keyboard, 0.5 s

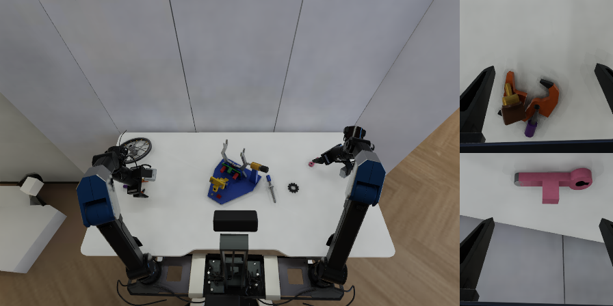R 406 886 595, -28 84 46, -85 0 -53, 96. L -352 882 452, 30 94 18, 6 17 -98, 95. Camera 951, -1 82 57, 100 1 0

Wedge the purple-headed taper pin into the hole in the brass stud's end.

L> a49 f4 w9 k3 e8 j9 z2
